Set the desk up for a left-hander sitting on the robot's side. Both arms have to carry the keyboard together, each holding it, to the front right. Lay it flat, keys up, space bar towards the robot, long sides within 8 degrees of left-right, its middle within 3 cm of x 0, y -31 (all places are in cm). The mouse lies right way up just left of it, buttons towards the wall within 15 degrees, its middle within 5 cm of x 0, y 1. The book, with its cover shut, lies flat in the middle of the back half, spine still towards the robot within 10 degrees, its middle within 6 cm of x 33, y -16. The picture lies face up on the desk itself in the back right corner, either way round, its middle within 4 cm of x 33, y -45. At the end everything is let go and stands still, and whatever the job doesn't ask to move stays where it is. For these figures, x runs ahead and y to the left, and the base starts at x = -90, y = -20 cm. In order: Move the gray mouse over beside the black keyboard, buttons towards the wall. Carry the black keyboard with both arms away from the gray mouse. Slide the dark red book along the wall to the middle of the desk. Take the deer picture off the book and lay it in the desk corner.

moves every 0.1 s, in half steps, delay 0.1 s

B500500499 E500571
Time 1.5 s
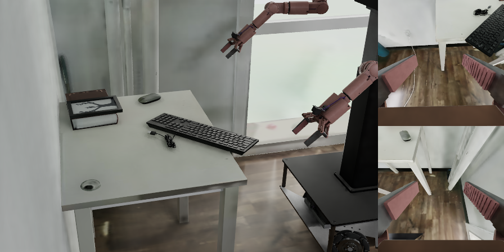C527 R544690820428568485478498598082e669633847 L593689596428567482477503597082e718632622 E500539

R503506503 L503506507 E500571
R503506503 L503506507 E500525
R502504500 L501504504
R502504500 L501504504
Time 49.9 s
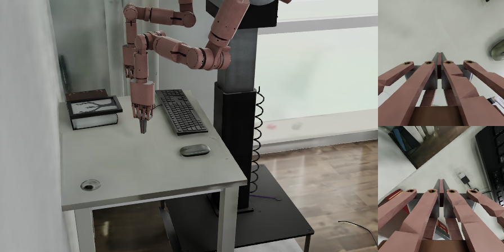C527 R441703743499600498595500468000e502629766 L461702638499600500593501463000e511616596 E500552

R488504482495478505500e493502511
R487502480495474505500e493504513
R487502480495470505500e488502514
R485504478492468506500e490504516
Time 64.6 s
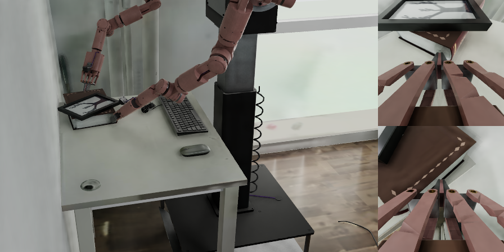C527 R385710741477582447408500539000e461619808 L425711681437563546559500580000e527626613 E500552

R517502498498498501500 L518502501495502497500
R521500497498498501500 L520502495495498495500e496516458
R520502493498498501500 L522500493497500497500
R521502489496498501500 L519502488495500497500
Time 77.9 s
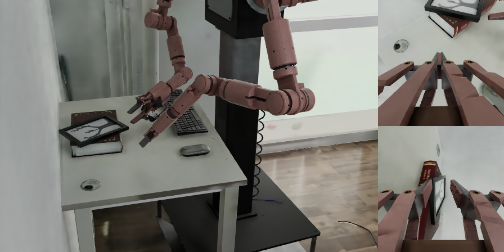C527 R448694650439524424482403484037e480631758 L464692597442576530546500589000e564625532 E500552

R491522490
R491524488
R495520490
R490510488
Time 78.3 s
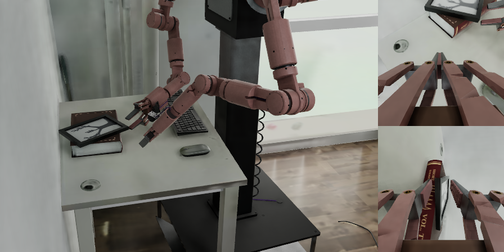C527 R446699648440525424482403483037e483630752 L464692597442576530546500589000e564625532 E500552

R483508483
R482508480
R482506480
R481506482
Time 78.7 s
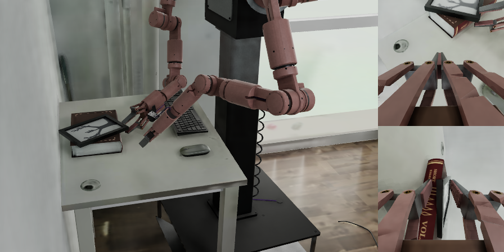C527 R443702645440525424481403483037e486628745 L464692597442576530546500589000e564625532 E500552

R491502488502500501463
R501498496502500501463
R499502502500500500476
R498502499500500500482e507498492
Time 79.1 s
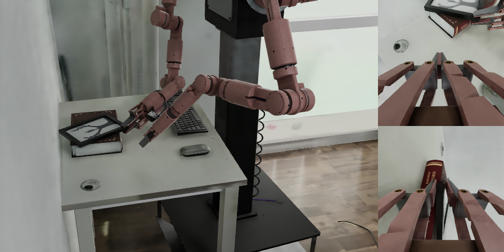C527 R442702642440525424482403483019e487627741 L464692597442576530546500589000e564625532 E500552

R500500500498500499482
R503500499498500499482
R500490500
R500476500
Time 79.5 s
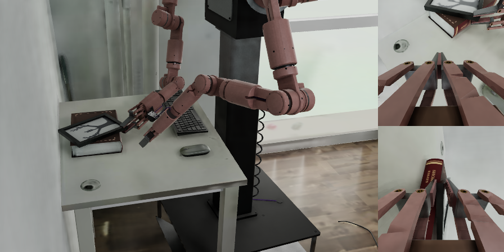C527 R442701642440524424482403483019e487627742 L464692597442576530546500589000e564625532 E500552

R497478508
R502478507
R504478506
R506480507
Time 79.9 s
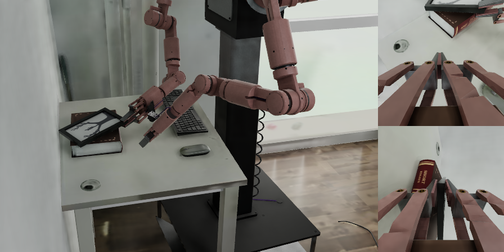C527 R442695643440524424482403483016e480629750 L464692597442576530546500589000e564625532 E500552

R506484507
R508486507
R512486509e496508528
R513484511e498508529
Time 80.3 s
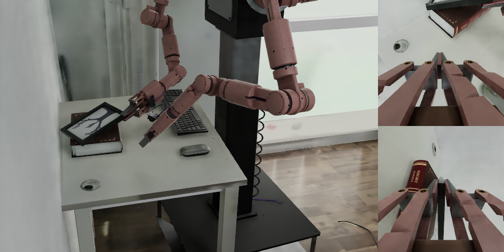C527 R443689644440524424482403484013e476629755 L464692597442576530546500589000e564625532 E500552

R512486513
R513488511
R514490509
R512502507
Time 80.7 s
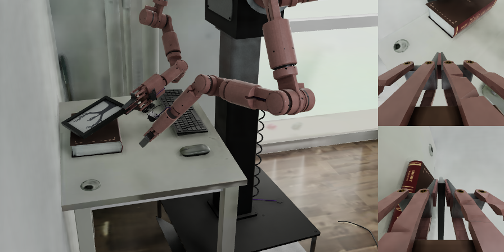C527 R444683645440524424482403484013e474630760 L464692597442576530546500589000e564625532 E500552

R509512503
R508514503
R508514503
R510512502
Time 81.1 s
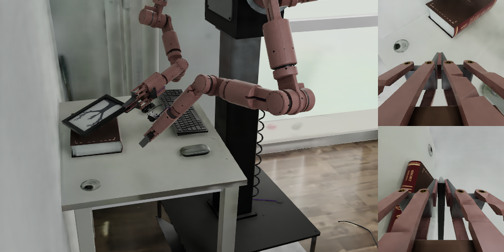C527 R444683646440524424482403484013e474630761 L464692597442576530546500589000e564625532 E500552

R506508500
R502506501
hold
hold
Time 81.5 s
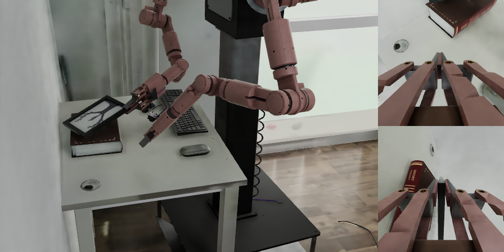C527 R445684646440525424481403483013e475630761 L464692597442576530546500589000e564625532 E500552

hold
R504500499e504502501
R511496498496500494490e513506505
R521490495491502490490e524510511
R527484495486506486490e536514511
R527480497483506483490e546516519
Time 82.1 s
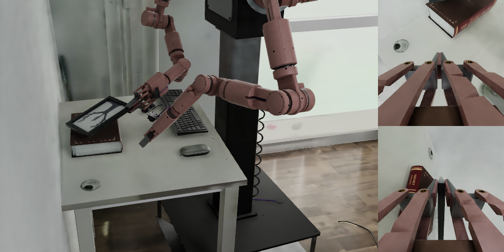C527 R448682645440524423476404488013e478632763 L464692597442576530546500589000e564625532 E500552

R520474499481508482490e555518524
R505470508480512484490e561516525
R491470520481516487490e567514527
R475474533483518489490e573512529
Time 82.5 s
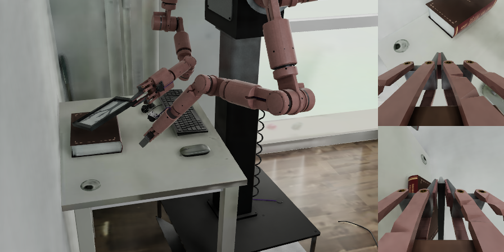C527 R451675646437520424465407505013e490635768 L464692597442576530546500589000e564625532 E500552

R459482549486520493490e574508531
R446492567492524497490e574502529
R439502584499524502490e574498529
R438516599505522504490e571494532
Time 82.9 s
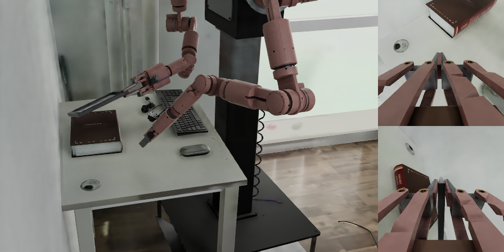C527 R441671657427515434464409519013e506636774 L464692597442576529546500589000e564625532 E500552

R438526611511522506490e567490531
R445536622519520507490e564488528
R453542628523518506490e560486528
R461544629525516507490e553484524
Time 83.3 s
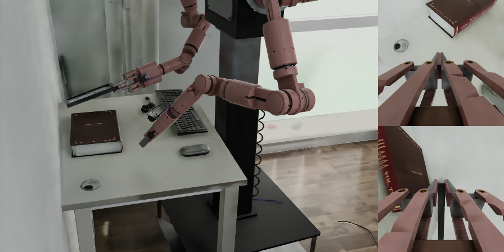C527 R428677682417517447471405515013e520634781 L464692597442576529546500589000e564625532 E500552

R471544621526512505490e546484521
R481540610525510503490e540486519
R486532595522508504490e531488514
R492522569516506502490e520492509
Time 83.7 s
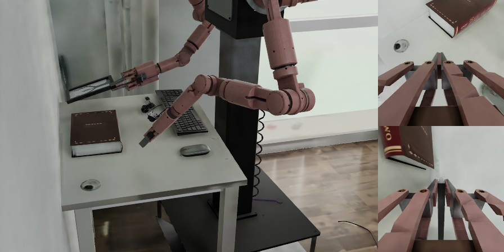C527 R422686709412523459476403497013e530631785 L464692597442576529546500589000e564625532 E500552

R496514539510504502490e511496506
R500504513e504500501
hold
hold
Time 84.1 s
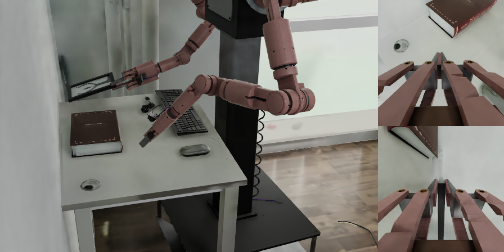C527 R422688714411524462476403493013e532630786 L464692597442576529546500589000e564625532 E500552

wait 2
R496504494
R491508488
R491516488
R493522489
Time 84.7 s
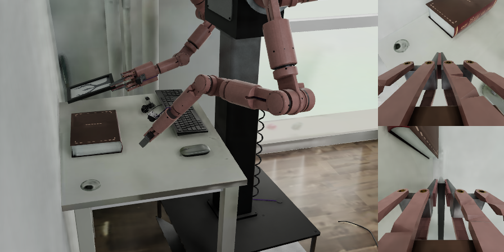C527 R421689713411524462476403493013e531631785 L464692597442576529546500589000e564625532 E500552

R493522489
R496526494
R499526497
R499528497
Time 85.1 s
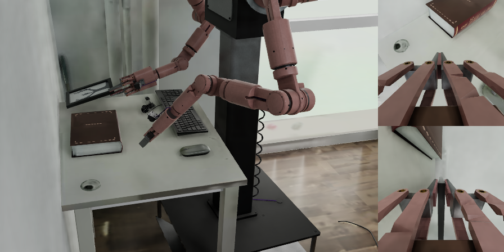C527 R420695711411524462476403494013e527633782 L464692597442576529546500589000e564625532 E500552

R499528497
R500528500
R500522500
R498512499
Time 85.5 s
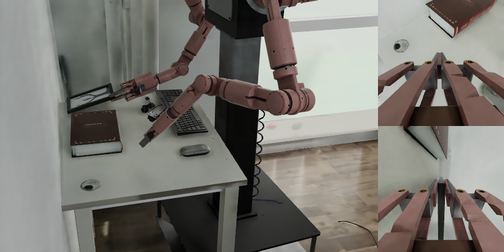C527 R420700711411525462476403494013e523634780 L464692597442576529546500589000e564625532 E500552

R498510499
R501508498499500496514
R500508500501500492509
R502512501502500488515
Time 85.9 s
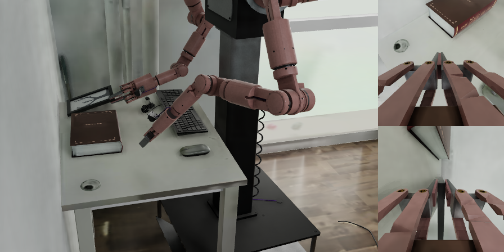C527 R420702710411526462474404494018e523634779 L464692597442576529546500589000e564625532 E500552

R504518501504500482508
R502520501506500479510
R502522501504502478506
R502518501503502480500
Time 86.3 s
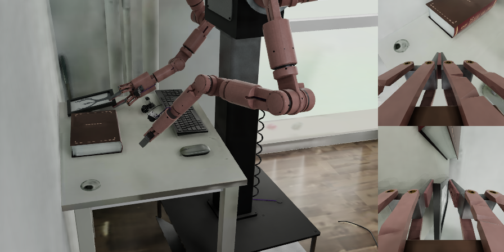C527 R420707711416540463461409490032e526633780 L464692597442576529546500589000e564625532 E500552

R502516501504500482500
R511508504501500492500
R523500508
R521500506
